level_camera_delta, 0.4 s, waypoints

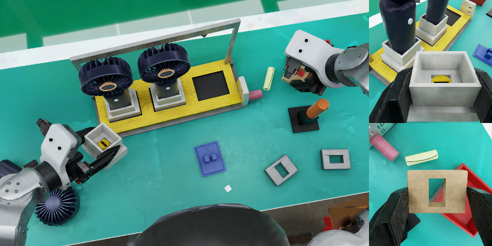R 227 641 269, -27 90 35, 50 -18 85, 55. L -141 612 127, 63 48 61, 74 -16 -65, 49. Camera 731, 0 97 25, 100 0 0

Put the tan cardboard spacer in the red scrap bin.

R561515545520536503459 L501496501502500499459
